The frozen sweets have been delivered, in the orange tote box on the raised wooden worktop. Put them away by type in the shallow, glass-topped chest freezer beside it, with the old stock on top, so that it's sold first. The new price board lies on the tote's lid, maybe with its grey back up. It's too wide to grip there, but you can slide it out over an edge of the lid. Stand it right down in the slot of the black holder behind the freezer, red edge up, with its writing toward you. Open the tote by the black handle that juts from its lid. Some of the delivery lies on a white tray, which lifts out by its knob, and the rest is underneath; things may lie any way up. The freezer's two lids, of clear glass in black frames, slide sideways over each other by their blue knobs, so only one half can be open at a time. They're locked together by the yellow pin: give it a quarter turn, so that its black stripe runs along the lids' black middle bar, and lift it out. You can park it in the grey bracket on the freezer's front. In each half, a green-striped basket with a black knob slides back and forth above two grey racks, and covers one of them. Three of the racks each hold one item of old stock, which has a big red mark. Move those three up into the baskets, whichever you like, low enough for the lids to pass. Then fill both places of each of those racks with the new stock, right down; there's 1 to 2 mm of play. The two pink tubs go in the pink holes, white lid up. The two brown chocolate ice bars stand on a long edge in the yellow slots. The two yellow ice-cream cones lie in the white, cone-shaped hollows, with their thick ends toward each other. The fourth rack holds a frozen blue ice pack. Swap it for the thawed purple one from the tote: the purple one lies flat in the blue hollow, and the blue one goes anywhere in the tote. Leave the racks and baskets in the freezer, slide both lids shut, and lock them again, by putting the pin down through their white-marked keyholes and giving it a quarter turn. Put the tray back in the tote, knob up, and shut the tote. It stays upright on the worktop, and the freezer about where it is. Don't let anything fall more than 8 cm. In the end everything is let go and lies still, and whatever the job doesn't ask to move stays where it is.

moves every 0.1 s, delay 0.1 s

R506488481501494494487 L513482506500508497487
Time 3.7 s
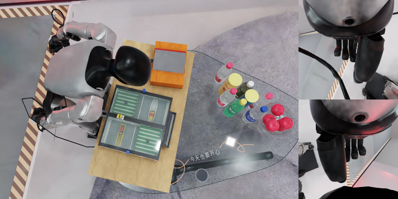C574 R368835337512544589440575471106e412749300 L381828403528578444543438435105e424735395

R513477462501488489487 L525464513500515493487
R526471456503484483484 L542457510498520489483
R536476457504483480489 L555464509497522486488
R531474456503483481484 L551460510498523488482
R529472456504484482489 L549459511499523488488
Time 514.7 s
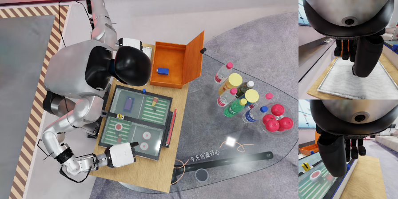C574 R477794276506597525594486531034e412740281 L487807391504594467401508511036e448730416

L492499496
L491498496
L491498496
L493499496
L495499497
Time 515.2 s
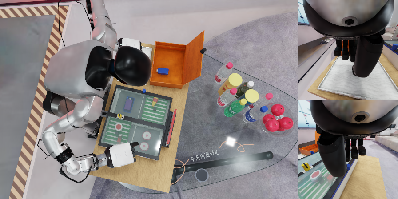C574 R477794276506597525594486531034e412740281 L486807391503594466401507511036e447730416

L497500498
L498500499
hold
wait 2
L499504500
L499508500
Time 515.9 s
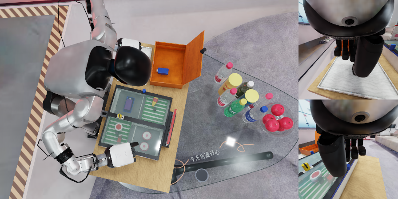C574 R477794276506597525594486531034e412740281 L485807390503594466401507511036e447730416

L499512501
L499513501
L498513501500501500500
L498513501
L499509500
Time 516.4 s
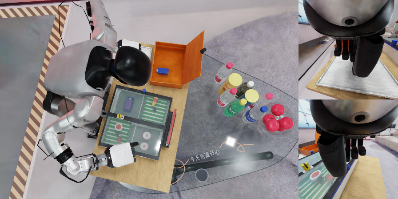C574 R477794276506597525594486531035e412740281 L485812391502594467401507513036e447733415

L500505500
L500502500500500501466
L500501500500500500466
L500501499500500500490
L501501500500500500490
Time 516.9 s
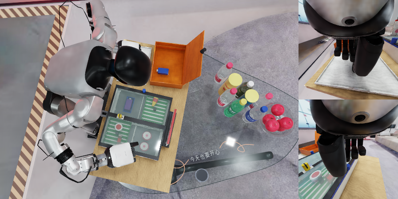C574 R477794276506597525594486531035e412740281 L485813391502594467401506513015e447733415

L500500500500500500490
L500491500
L500483500
L502475499
L504473500
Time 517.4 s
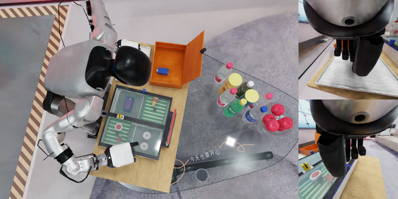C574 R477794276506597525594486531035e412740281 L483809390500594466401504513015e447730416

L506471499
L507471499
L507472498
L507472498
L507471498
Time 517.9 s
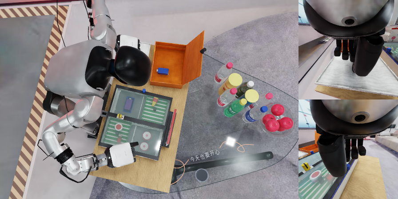C574 R477794276506597525594486531035e412740281 L483798391500594467401504513015e449722418

L508470498e501476501
L522481493499500497490e502491501
L540490487499502493490
L546499485499502494490
L528499492500501497490
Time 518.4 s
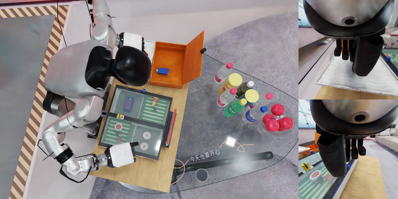C574 R477794276506597525594486531035e412740281 L493792387503594466401508514015e452720419

L527501494500501498490
L532503493500501498490
L543502491500501496490
L532501495501500497490
L531499501
